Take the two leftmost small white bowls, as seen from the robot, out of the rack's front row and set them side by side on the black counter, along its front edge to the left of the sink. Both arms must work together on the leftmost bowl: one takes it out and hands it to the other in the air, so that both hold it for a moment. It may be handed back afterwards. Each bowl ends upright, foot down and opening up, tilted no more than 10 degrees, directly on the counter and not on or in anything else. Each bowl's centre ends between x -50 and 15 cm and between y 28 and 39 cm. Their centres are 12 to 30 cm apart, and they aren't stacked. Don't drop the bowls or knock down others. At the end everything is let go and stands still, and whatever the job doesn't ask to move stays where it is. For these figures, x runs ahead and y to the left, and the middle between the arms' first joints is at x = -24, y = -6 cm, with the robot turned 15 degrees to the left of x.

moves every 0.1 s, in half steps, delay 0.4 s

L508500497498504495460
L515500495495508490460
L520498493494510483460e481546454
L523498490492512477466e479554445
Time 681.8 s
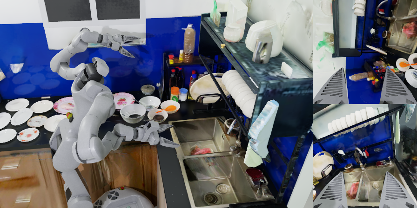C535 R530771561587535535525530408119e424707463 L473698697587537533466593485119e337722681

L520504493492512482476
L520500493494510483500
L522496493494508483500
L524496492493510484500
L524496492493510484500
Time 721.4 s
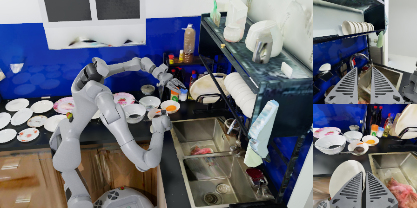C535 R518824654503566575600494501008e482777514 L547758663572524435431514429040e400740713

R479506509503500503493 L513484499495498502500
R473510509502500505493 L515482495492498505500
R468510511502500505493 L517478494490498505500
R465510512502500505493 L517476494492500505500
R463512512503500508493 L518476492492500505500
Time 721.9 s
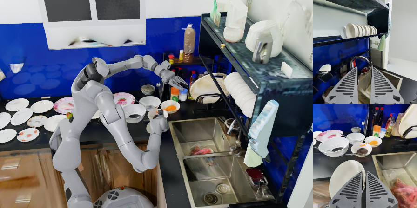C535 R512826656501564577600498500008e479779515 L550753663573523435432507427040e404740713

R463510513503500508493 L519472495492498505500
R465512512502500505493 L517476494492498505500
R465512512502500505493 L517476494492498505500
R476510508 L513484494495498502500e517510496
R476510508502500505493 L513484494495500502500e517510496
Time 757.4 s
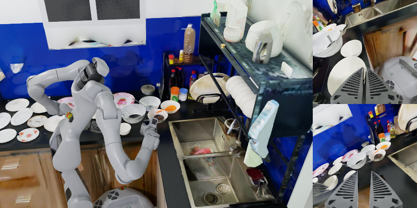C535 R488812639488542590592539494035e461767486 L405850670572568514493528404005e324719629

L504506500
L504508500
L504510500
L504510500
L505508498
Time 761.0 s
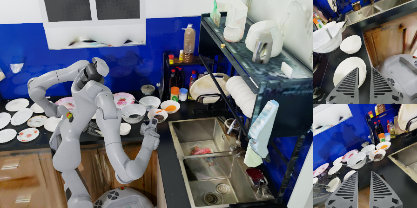C535 R488812639488542590592539494035e461767486 L400853670572568514493528404034e324721630

L495488502
L500494504
L502494505
L500496504
hold
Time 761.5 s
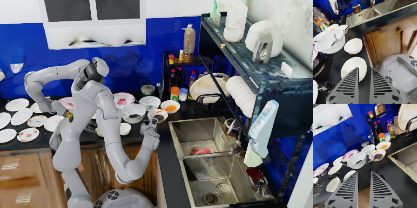C535 R488812639488542590592539494035e461767486 L394844668572568514493528404034e323711628

hold
hold
hold
hold
hold
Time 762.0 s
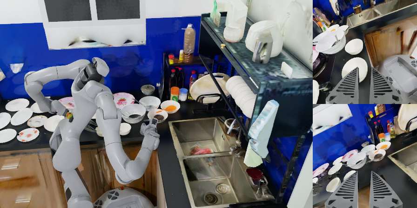C535 R488812639488542590592539494035e461767486 L394843669572568515493528404034e323711628

hold
hold
hold
hold
hold
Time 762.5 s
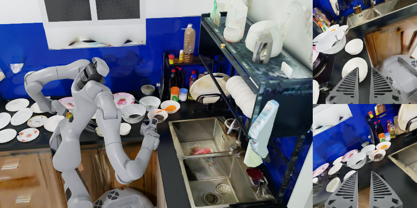C535 R488812639488542590592539494035e461767486 L394843669572568515493528404034e323711628

hold
hold
hold
hold
hold
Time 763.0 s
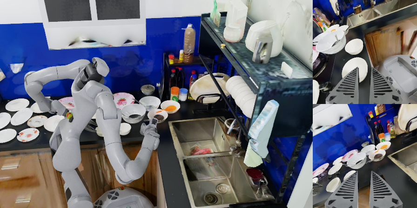C535 R488812639488542590592539494035e461767486 L394843669572568515493528404034e323711628

done
